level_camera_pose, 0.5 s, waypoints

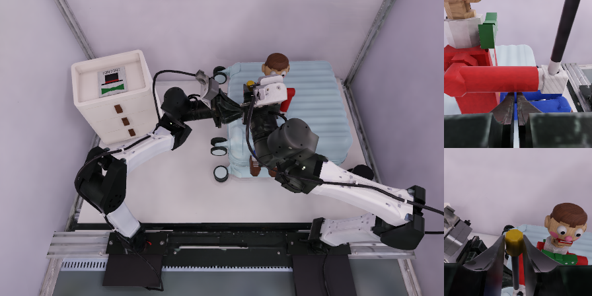R 49 467 448, -17 -24 96, 99 -4 16, 18. L 45 621 502, 98 -17 0, 0 2 -100, 0. Camera 971, -3 85 52, 100 4 0
R512617362483476596599496516018 L511655375598483500500502400000

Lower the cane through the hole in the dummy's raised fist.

R513615362483474595599499517016 L511657376599484500500499400000
